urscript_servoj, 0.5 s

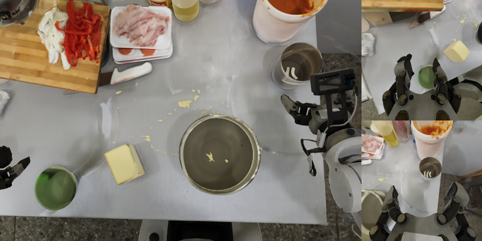R joints -69 -48 84 -136 -55 24 80, 451 -240 227, 80 13 -59, 17 -98 2, 121. L joints 119 -54 -150 -116 3 -33 -78, 293 469 180, 64 -36 -68, -32 -93 19, 49. Camera 299 5 855, 13 7 -99, 1 -100 -7
servoj([-1.1982, -0.8443, 1.4620, -2.3712, -0.9645, 0.4211, 1.4007]) # right
rq_move(0) # right
servoj([2.0696, -0.9370, -2.6142, -2.0173, 0.0557, -0.5837, -1.3689]) # left
rq_move(151) # left

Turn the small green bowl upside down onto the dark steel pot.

servoj([2.3669, -0.6324, -2.5538, -1.8347, -0.0567, -0.4079, -1.4983]) # left
rq_move(154) # left
